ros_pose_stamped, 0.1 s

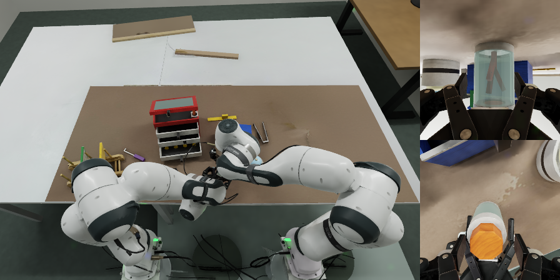R 322 -11 110, 0 0 -100, -47 -88 0, 64. L 326 -13 45, 75 -47 -47, 53 85 0, 68. Camera -143 49 1130, 51 0 -86, 0 -100 -1
right_pose: {position: {x: 0.3223, y: -0.0107, z: 0.1097}, orientation: {x: 0.970, y: -0.242, z: 0.002, w: 0.002}}
right_gripper: {position: 0.0637}
left_pose: {position: {x: 0.3256, y: -0.0134, z: 0.0449}, orientation: {x: 0.234, y: 0.825, z: -0.143, w: 0.495}}
left_gripper: {position: 0.0682}

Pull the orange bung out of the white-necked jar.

right_pose: {position: {x: 0.3225, y: -0.0102, z: 0.1095}, orientation: {x: 0.970, y: -0.242, z: 0.002, w: 0.001}}
right_gripper: {position: 0.0600}
left_gripper: {position: 0.0643}
